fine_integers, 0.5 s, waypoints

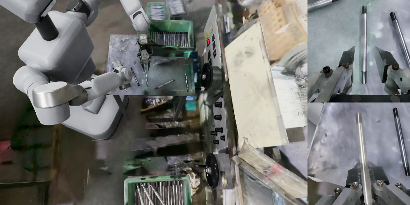R 263 59 85, -28 31 -91, 73 68 0, 12. L 363 201 65, 24 -44 -86, -88 -47 -1, 27. Camera 639 -365 1113, -13 33 -94, 93 37 0
26277,5915,8479,-10972,-25142,-2418,1236,36258,20093,6510,23989,-14482,6517,2718

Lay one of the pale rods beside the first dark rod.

24685,7474,6483,-10462,-25196,-2372,0,36211,20119,6472,23987,-14482,6501,2796
